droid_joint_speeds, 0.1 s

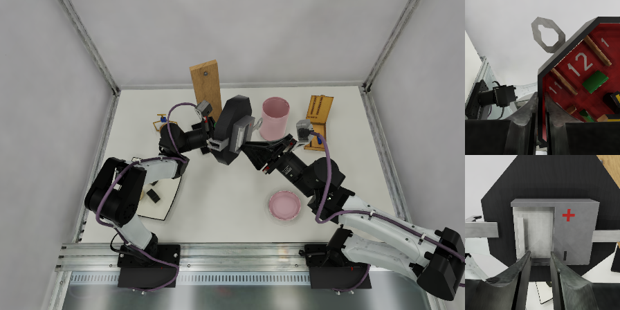R joints 51 53 37 32 2 34, 210 -21 365, 64 72 27, 71 -42 -56, 19. L joints -24 96 44 70 55 -97, 279 12 284, 17 -97 17, -13 15 98, 5. Camera -160 2 970, 49 3 -87, 0 -100 -3

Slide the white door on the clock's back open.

[0.00, 0.00, -0.01, 0.01, 0.00, 0.00, 0.79, 0.00, 0.00, 0.00, 0.00, 0.00, 0.00, 1.00]
